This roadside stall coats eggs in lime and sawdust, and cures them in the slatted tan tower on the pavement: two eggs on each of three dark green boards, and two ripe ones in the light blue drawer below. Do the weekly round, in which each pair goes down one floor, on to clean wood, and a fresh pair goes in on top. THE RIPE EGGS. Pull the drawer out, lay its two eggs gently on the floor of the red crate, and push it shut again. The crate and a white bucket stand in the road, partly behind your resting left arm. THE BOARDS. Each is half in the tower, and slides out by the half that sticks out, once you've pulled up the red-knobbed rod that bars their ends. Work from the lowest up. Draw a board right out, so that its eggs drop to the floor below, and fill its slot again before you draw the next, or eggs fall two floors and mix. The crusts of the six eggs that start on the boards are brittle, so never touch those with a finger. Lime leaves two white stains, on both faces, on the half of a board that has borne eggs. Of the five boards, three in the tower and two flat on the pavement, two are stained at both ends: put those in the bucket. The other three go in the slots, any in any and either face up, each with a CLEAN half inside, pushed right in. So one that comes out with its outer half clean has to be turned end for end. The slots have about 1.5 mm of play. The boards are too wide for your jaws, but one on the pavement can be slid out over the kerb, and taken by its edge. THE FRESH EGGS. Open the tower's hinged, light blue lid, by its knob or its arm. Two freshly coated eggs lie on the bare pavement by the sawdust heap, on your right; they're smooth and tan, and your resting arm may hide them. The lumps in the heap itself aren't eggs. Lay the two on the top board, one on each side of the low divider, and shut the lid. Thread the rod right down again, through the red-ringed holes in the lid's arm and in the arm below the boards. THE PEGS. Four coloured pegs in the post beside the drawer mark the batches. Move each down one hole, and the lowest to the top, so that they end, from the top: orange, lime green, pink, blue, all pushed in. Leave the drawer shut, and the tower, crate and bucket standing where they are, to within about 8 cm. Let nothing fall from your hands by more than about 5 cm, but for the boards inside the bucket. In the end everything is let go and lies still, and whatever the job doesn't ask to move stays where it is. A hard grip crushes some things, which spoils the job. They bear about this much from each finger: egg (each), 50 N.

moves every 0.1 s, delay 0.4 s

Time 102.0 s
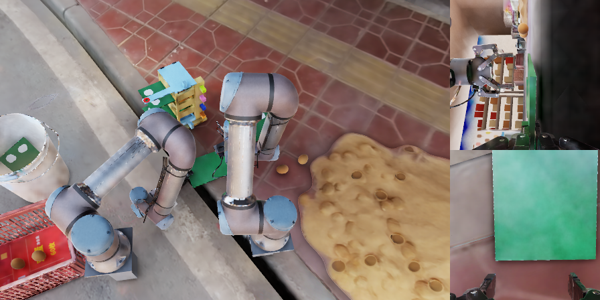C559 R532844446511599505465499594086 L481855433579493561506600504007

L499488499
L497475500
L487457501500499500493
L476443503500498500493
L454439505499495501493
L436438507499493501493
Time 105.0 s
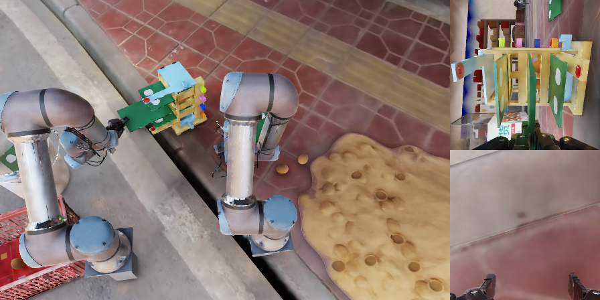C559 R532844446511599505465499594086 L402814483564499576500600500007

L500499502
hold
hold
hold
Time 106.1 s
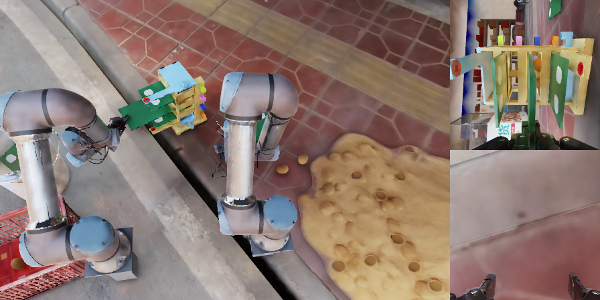C559 R532844446511599505465499594086 L403814486564499577500600500007

L514501509
L509501506
L505501503
L503501502
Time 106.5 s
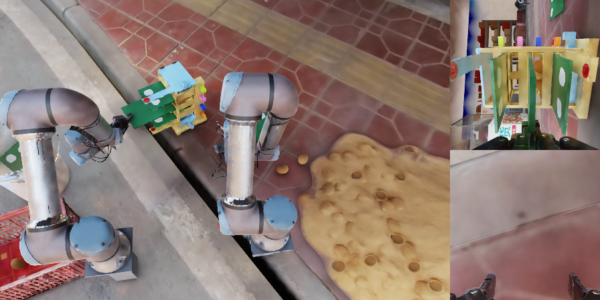C559 R532844446511599505465499594086 L407814488565498576501600501007

hold
hold
hold
hold
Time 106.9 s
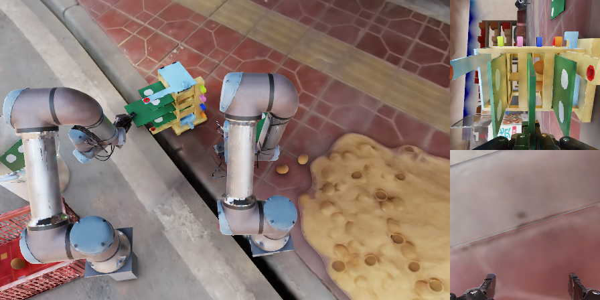C559 R532844446511599505465499594086 L410814490565498576501600501007

hold
L504500503
L509500506
L520500514
L530500521
L537500525
L541500528
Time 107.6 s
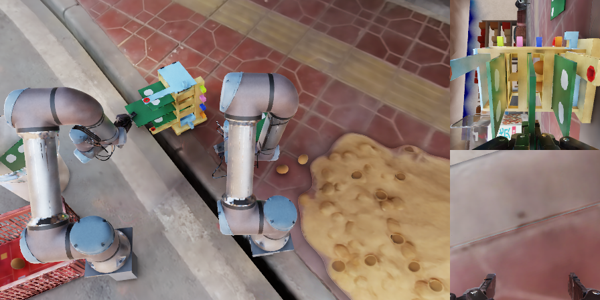C559 R532844446511599505465499594086 L410814491565498576501600501007

L539499526
L535499523
L527499518
L521500514
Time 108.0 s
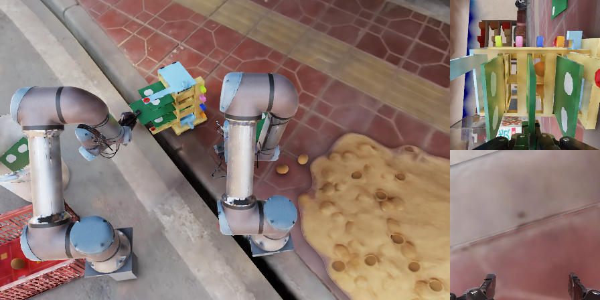C559 R532844446511599505465499594086 L416814495565498576501600501007

L514500510
L509500506
L505500504
L503500502
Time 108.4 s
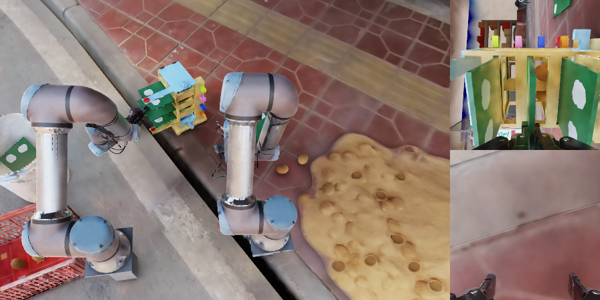C559 R532844446511599505465499594086 L425814500565498576501600501007

hold
hold
hold
hold
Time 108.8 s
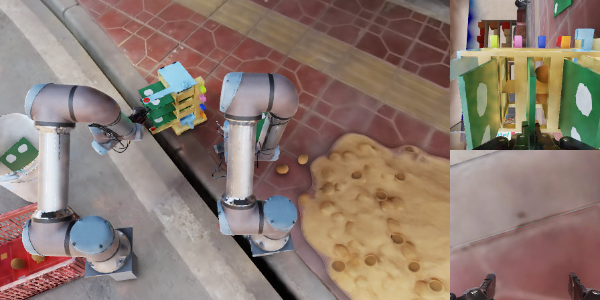C559 R532844446511599505465499594086 L427814502565498576501600501007

hold
L500499500500500500521
L499499500500500500521
L491500490500500500521
L483500480500500500521
L472500467500500500510
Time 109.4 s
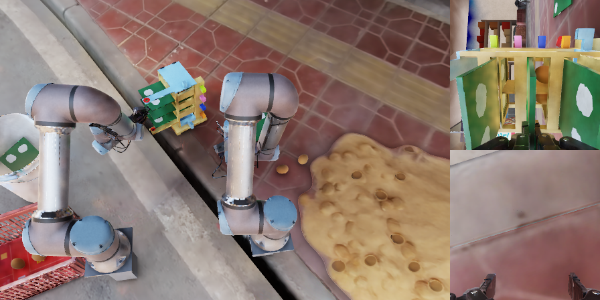C559 R532844446511599505465499594086 L428814502565498576501600501007

L463499456
L466493459500499500500
L472487465
L480467473499496500500
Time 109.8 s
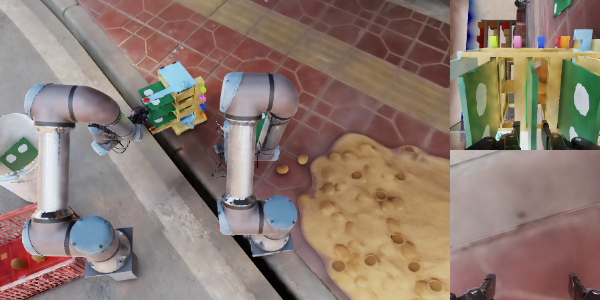C559 R532844446511599505465499594086 L426814501565498576501600501028

L487449479499494501500
L492446484499493501500
L494448487499493501500
L497463490499495501500
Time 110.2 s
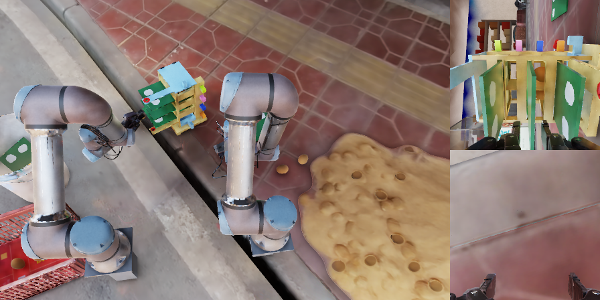C559 R532844446511599505465499594086 L418813491565499576501600501028

L498476493500497500500
L499487495
L499493497
L500496498
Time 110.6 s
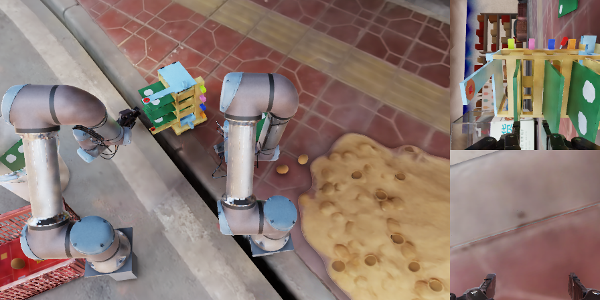C559 R532844446511599505465499594086 L416802487561500580500600500028

L500497499
L500498499
hold
hold
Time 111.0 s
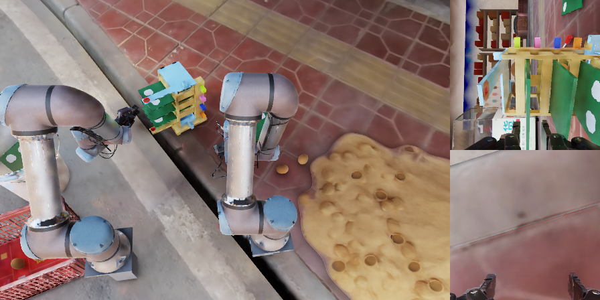C559 R532844446511599505465499594086 L416797486559500581500600500028

hold
hold
L504501507
L509501513
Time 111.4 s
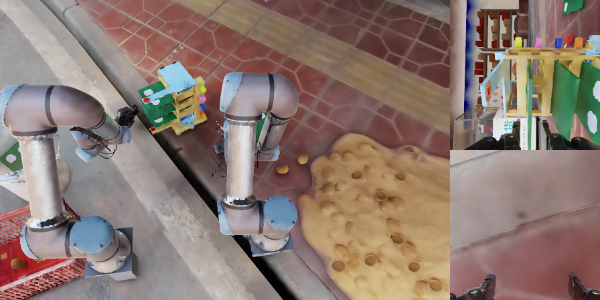C559 R532844446511599505465499594086 L416797486559499581500600500028

L518501526
L525502537
L529502541
L530502542
L526502536
L522502530
L515502521
